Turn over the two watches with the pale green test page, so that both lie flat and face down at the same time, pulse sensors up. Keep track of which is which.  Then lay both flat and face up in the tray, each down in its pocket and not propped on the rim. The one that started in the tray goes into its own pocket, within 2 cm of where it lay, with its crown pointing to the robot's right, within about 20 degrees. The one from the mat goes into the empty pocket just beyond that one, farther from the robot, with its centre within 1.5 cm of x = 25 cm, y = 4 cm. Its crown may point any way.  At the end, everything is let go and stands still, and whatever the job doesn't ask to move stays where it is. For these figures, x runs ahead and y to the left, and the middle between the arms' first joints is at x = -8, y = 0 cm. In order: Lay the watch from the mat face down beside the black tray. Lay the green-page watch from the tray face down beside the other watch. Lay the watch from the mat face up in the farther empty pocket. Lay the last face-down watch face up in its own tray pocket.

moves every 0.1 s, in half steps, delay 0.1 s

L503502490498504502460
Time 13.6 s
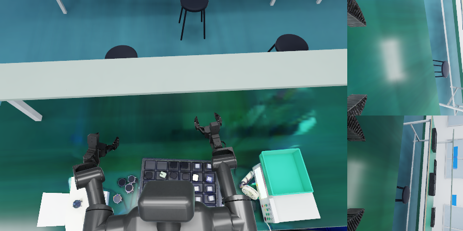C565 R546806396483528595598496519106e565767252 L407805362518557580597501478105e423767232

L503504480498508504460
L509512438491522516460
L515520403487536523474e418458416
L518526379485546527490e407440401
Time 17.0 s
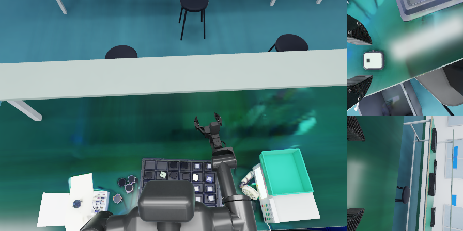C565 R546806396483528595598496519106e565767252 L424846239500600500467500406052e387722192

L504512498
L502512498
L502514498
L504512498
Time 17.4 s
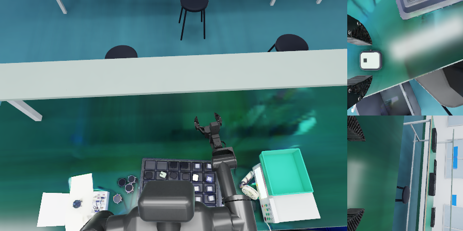C565 R546806396483528595598496519106e565767252 L424849239500600500468500405052e388724192

L504512498
L502514500
L502512500
L502510500
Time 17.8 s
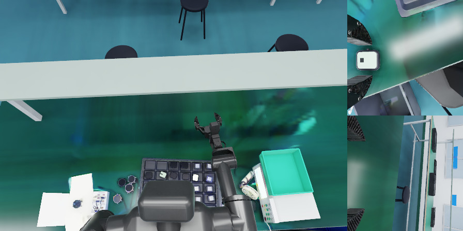C565 R546806396483528595598496519106e565767252 L424851239500600500468500405052e389725192

L502508500
L502508500
L502510500
L502506498
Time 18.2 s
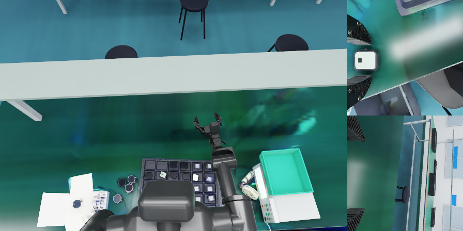C565 R546806396483528595598496519106e565767252 L424853239500600500468500405052e390727192

hold
hold
hold
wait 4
R498500496500498500460 L500500500500498500472
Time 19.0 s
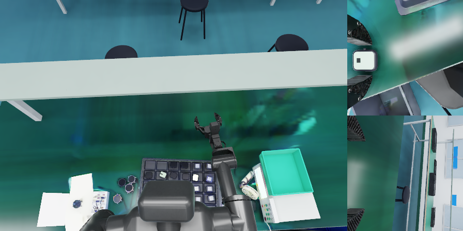C565 R546806396483528595598496519106e566767252 L424854239500600500468500405052e390727192

R494500492500494502460 L500500500500498500472
R485498471500484504460e549490486 L500500500500500500480
R480496457500476506473e565486477 L500500500500500500489
R475500443500470504490 L500496500500500500489
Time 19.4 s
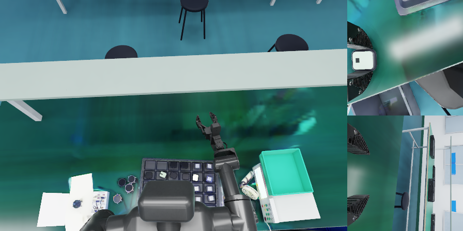C565 R544805392474527593596499527066e570766250 L425854239501600500468500405037e390727192

R467498436500468506500 L500492500500500500489
R469498436500466508500 L502472504
R473496439500466508500 L504452508502502498490
R477498439500468508500 L526444533511508487490
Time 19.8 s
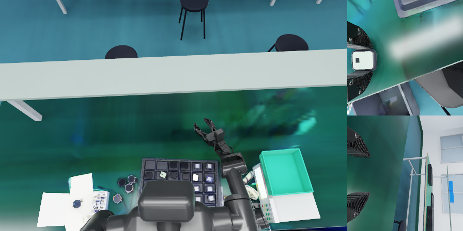C565 R536804380451524583587505550060e580764245 L425850239501600500468501405037e388725192

R475498437500468508500 L547442552517514475490
R473500437498468506500 L564444575524518467490
R473500439498466506500 L576448584528522463490
R471498438500466508500 L578450590530524461490
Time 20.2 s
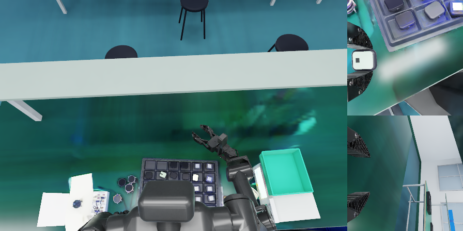C565 R530803367430521568571510570060e586761243 L437838251522597513461521411037e381718197

R473500439500468508500 L577450592528522459490
R471498438500468508500 L573450596530522461490
R473496441500468508500 L573452598532522462490
R473496443500466508500 L577452594530522461490
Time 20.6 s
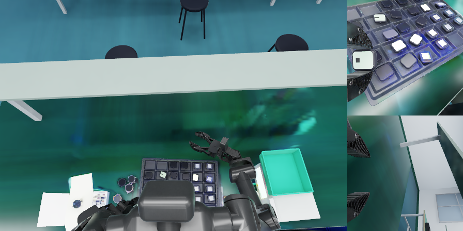C565 R524802353414516549551514585060e589759244 L455827270553580526458552425037e376720207

R471496442500466508500 L577452594530522461490
R471494442500468508500 L579450598530522459490
R471494440500468508500 L579450598530522459490
R471496440500466508500 L579450600532522462490
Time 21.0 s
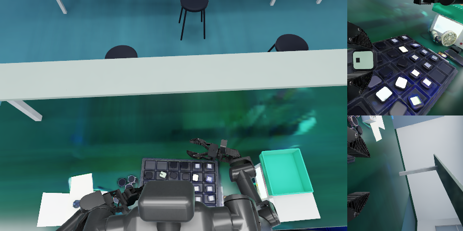C565 R517801340404510525527517595060e589759247 L472817287579554529468577446037e380734217

R471496442500466508500 L579450598532522462490
R471494444502468508500 L579448600530522459490
R469492442501468510500 L579450600530522459490
R469494448500472508500 L574456590526518465490
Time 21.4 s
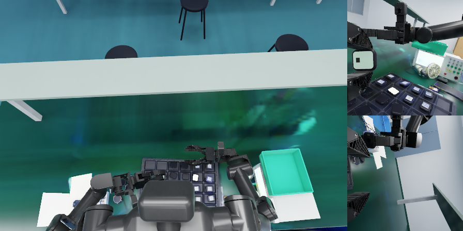C565 R512800326400504500501517598060e588760251 L489806305595520523487594469037e391751235

R468496456500476506500 L568460578521516471490
R475496473500484504500 L548476548515510483490
R483498487500492502500 L527488527506504494490
R492500496 L510500506
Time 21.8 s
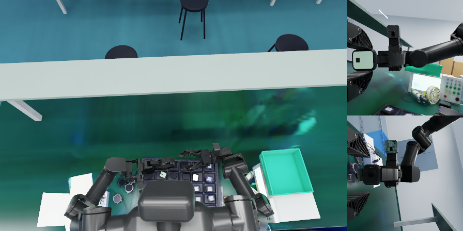C565 R506799319401500486486517598060e585761254 L501799318599500516502598482037e403759253

R496502498 L504498502
hold
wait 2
R492498502
R488498501
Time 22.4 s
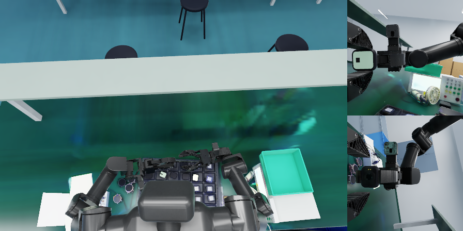C565 R505799318401500485485517597060e585761254 L502799318599500515502598482037e404759254

R474498503
R464498502
R468498500
R478498499
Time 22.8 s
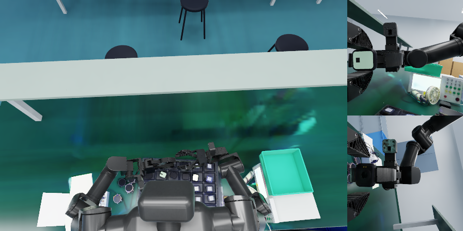C565 R500799319401500485485517597060e583762255 L502799319599500515502598482037e404759254

R490500499
R496500500
hold
hold
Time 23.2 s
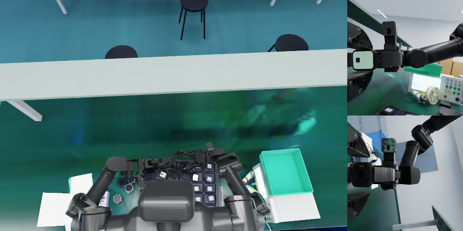C565 R498799319401500485485517597060e582762255 L502799319599500515502598482037e404759254

R500500500500500500471
R500500502500500500471
R500500502500500500479
R500500500500500500489
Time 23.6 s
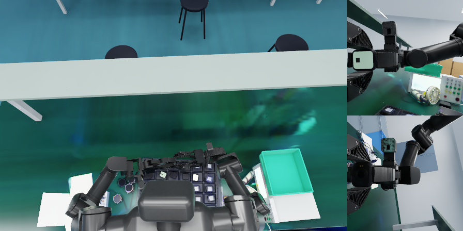C565 R498799319401500485485517597043e582762255 L502799319599500515502598482036e404759254

R500500500500500500490
R500500500500500500490
L500500500500500500523
L500500500500500500523
L500500500500500500518
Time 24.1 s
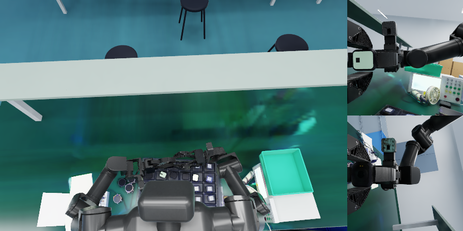C565 R498799319401500485485517597043e582762255 L502799319599500515502598482046e404759254

L500500500500500500507
hold
hold
hold
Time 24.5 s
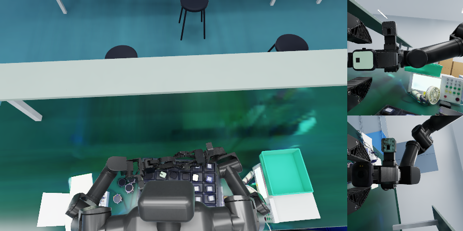C565 R498799319401500485485517597043e582762255 L502799319599500515502598482058e403759254

hold
R504500500 L494500500
R508500502 L488500499
R527512511501502488490 L474512495503504512500
R545522522503502478490 L464522492507508524500
R564540537504502460490 L466536494510514541500
R572554550505504446490 L472544495513520553500
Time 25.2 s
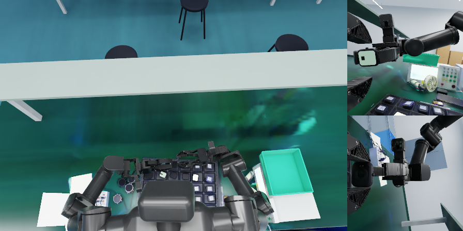C565 R504803321402513486488519598043e587759256 L497804316599514510488598485058e400756254

R575554554507504440490 L478544497515522557500
R572556550507502440490 L480546493515522557500
R572556550507500440490 L482546491513522557500
R571554552507502440490 L480548491513522559500
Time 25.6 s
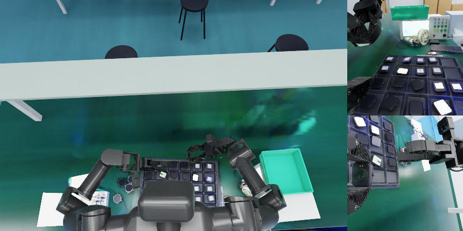C565 R520817332417554490500518598043e596752262 L492815315584554499446584499058e397753259

R571554554507502440490 L484544493515524557500
R569554552507502442490 L486544491515524557500
R569554554507502442490 L486546491513524557500
R569554552505502440490 L487548489513524557500
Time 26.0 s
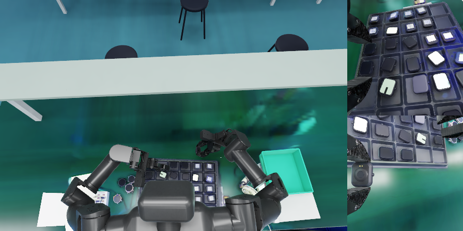C565 R537830343449586495509511599043e597748271 L487826313551586494416551518058e401753266

R564554551505502442490 L486548491513522557500
R562556549505502444490 L487548489511522557500
R550558537502502456490 L490546492508518544500
R535558526502502468490 L494542494506512532500
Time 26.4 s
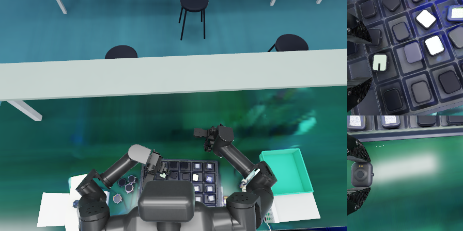C565 R551842354488599500514502599043e589749281 L483836311511599498407511536058e413755274

R521552513501502482490 L492538500505506518500
R506544502498500494490 L500534498
R504528500 L494524502
R500514500 L498516502
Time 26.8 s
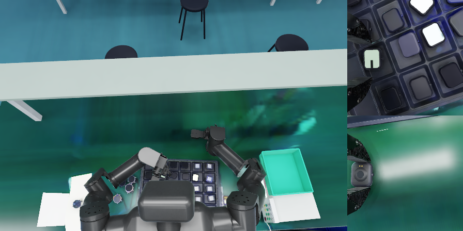C565 R555852356500600500515500599043e581750286 L482844310500600500408500540058e419757276

R500504502 L498508502
hold
hold
hold
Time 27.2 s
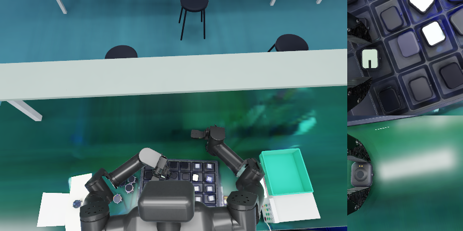C565 R555853356500600500515500599043e580751286 L482845310500600500408500540058e419757276

R498500500500500500515 L500502502500498500481
R500500500500500500515 L500504500500498500481
R500498500500500500512 L500508500500498500486
R500494500500500500505 L504514498500498500495
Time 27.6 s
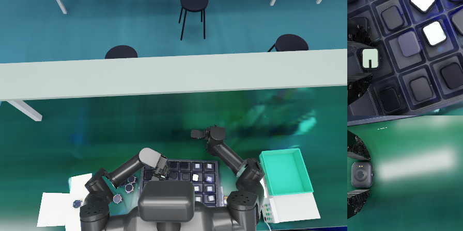C565 R555853356500600500515500599054e581750286 L482845311500600500408500539043e419757276

R500476500 L504516494
R504458498 L504516492
R504460502 L502514494
R502468502 L502510494
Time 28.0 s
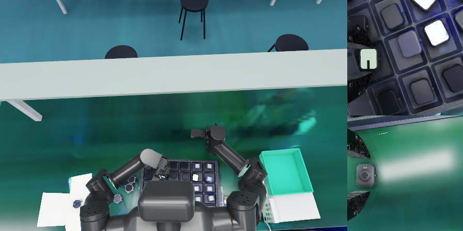C565 R555848356500600499515501599056e583749286 L483848311500600501408500539040e420757275

R502482500 L500506496
R502494502 L500504496
L500502496
L500502496
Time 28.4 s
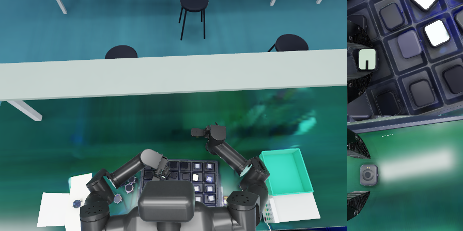C565 R555845356500600500515500599056e585749286 L483849311500600501408500539040e420757275

L500502496
L500502496
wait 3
L494502496498486500500
L490500496498472500500
L486500495500468500500
L484500497500468500500
L484500499500470500500
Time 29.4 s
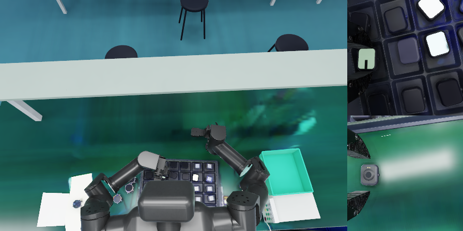C565 R555845356500600500515500599056e585749286 L482849310500600500402500521040e419759270

L484500501500470502500
L488500501500482502500
L492500502500494500500
L492500504
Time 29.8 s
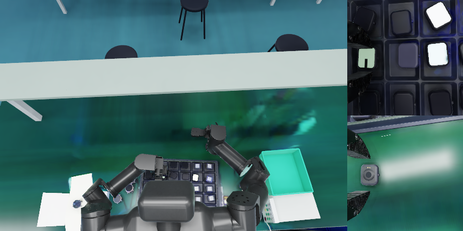C565 R555845356500600500515500599056e585749286 L480849309500600500400500505040e417761266

L494500504
L500500500
hold
hold
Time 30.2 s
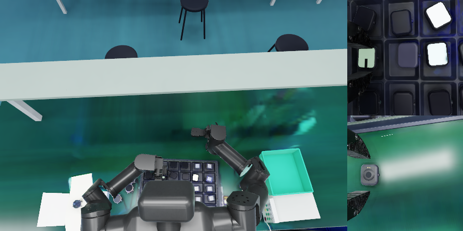C565 R555845356500600500515500599056e585749286 L480849309500600500400500505040e417761266

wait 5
L498500500
L496500502
L492500502
L490498501
L492500502
hold
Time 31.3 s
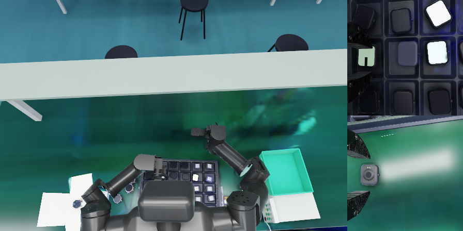C565 R555845356500600500515500599056e585749286 L479849309500600500400500505040e416761265

hold
hold
L500500500
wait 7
L504496498500502500506
L510494497500504500506
L518494495500506500505
L524496495500506498500
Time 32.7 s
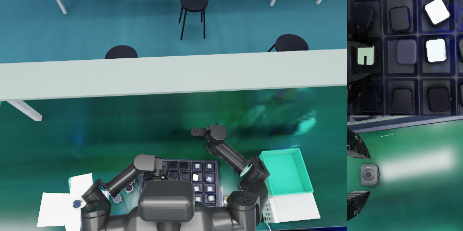C565 R555845356500600500515500599056e585749286 L479849308499600500400499506044e417761265

L516496499
L508496502
L506496504
L506496504
L506496502
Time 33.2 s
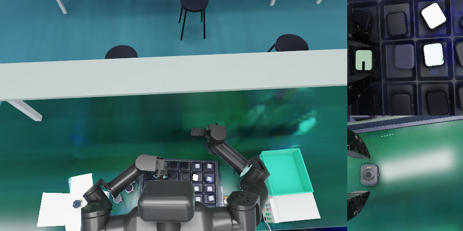C565 R555845356500600500515500599056e585749286 L481848308500600499400500508045e418761266

L506498500
L504498500
hold
hold
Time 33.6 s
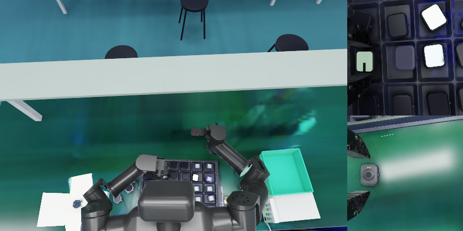C565 R555845356500600500515500599056e585749286 L482848308500600500400500508045e418761266

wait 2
L498502504
L494502506
L494506504
L494510502
L494510500
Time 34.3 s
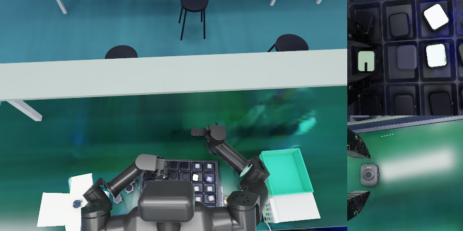C565 R555845356500600500515500599056e585749286 L482849309501600500400501508045e418761266

L494510500
L494510500
L494508500
L496506498
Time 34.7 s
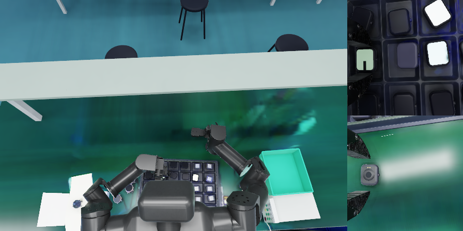C565 R555845356500600500515500599056e585749286 L481850309500600500400500508045e418761266

L498504498
L498504498
L498504496
L500502496
L500502498
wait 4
R496496496500500504496 L500500498500502500486
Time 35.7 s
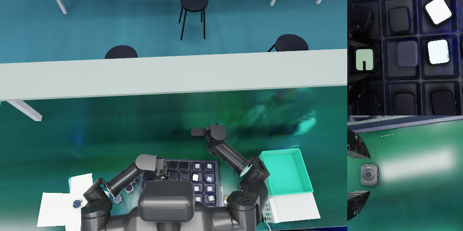C565 R555845356500600500515500599056e585749286 L480851309500600500400500508045e418761267

R492494494500500506500 L500500498500502500486
R479482483499498520500 L500500500500500500489
R465472472498496532500 L500500500500500500489
R466462468498498536500 L500494500500500500489
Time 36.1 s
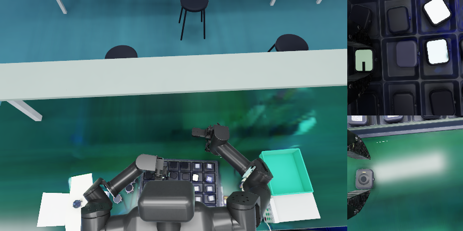C565 R551842354489599499514503599053e588748283 L480851309500600500400500509043e418761267

R456458464496498540500 L500490500
R456456464496498542500 L502468502500500496490
R458458464498498542500 L500448504500498494490
R460460464498498542500 L507438510499494476490
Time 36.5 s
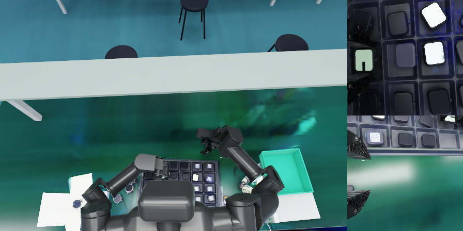C565 R541833347460591496510509599053e596747275 L481846308502600499400502509043e416760266

R458460462496498542500 L517436513498490460490
R460458464496498542500 L513438519499486450490
R460460462496498542500 L521438517499486440490
R462462462496498540500 L515440517497486440490
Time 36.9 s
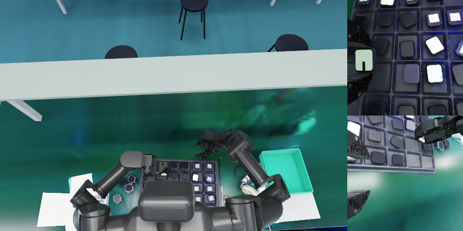C565 R531823339433574492504514599053e600748267 L486833310535594498406535502043e406757262

R460460462496498540500 L517440517497486440490
R456460462496498542500 L517442519497484440490
R456460462496498544500 L513446517497486442490
R454460462494498542500 L513446517495486442490
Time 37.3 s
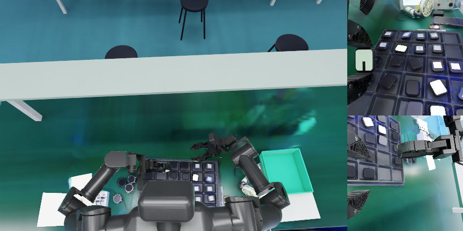C565 R522813332414550489497516599053e598751262 L493820313574567502433574493043e398755256

R454460462494500542500 L515444517495486442490
R454460464496498544500 L515446517495486442490
R456462462496498542500 L519446515495486440490
R458464468496500536500 L519454515497486448490
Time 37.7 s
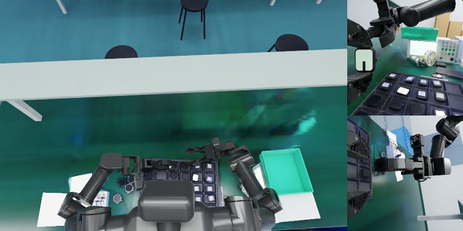C565 R512804324403520486490518598053e592756258 L497806316596527508474596486043e399756254

R457470470496498532500 L521460513496488456490
R469482480497500520500 L518476509497494474490
R478492491497500510500 L514492505499498490490
R490496496 L506494506
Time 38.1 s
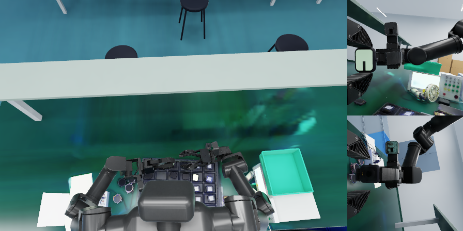C565 R505799319401501485486518597053e586760255 L501799318599501514501598482043e404759254

R494498498 L502498504
hold
L500498504
L500498504
L500498504
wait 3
R496500500
R490500499
R478500499
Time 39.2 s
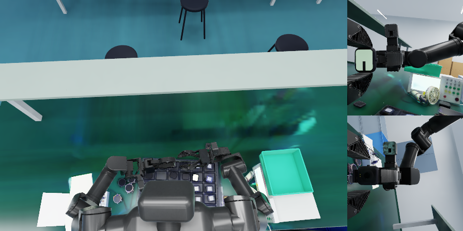C565 R504798319401500485485518597053e585761255 L502799319599500515502598483043e404759254

R470500496
R474500497
R482500497
R490500499
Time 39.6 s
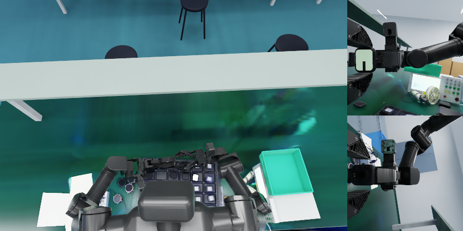C565 R499798318401500485485517597053e583761255 L502799319599500515502598483043e404759254

R496500500
hold
hold
R500502500500500498471
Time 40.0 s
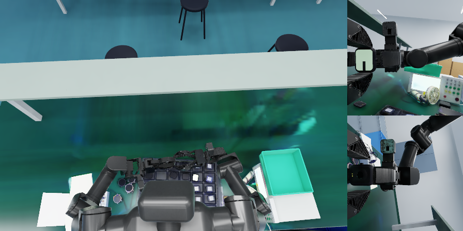C565 R498798318401500485485517597053e583762255 L502799319599500515502598483043e404759254

R500502500500500500471
R500502500500500500479
R500502500500500500489
R500500500500500500489
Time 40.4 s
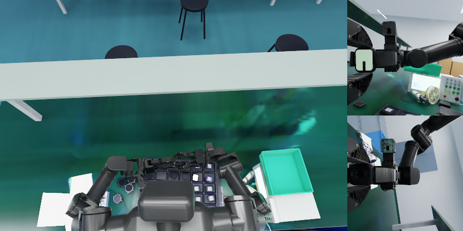C565 R498798318401500485485517597037e583762255 L502799319599500515502598483043e404759254

R500500500500500500489
L500500500500500500514
L500500500500500500510
L500500500500500500507
hold
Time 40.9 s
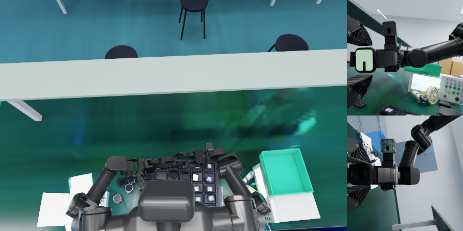C565 R498798318401500485485517597037e583762255 L502799319599500515502598483051e404759254

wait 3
R506502500 L496500500
R512502503500502498490 L492500498
R541516516497506484490 L484500497
R569530529494510470490 L480500495
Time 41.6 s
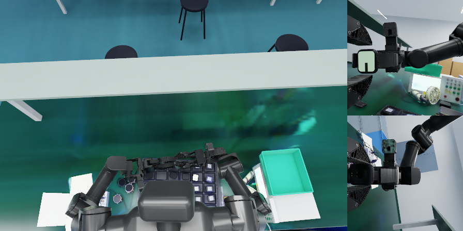C565 R500799319401502486486518597037e585760255 L501799319599500515502599483051e404759254

R590546541492516454490 L484502495
R598556545491520443490 L490504494
R604556545491518441490 L494504494
R604556547491518441490 L494504494
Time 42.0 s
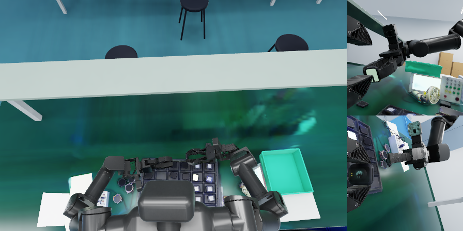C565 R519811328407536497507527596037e598752254 L498798319599500515503599483051e402758254

R604556551491520441490 L494504494
R602552551491520441490 L494504494
R600552551489518441490 L494504494
R598552551489518441490 L494504496
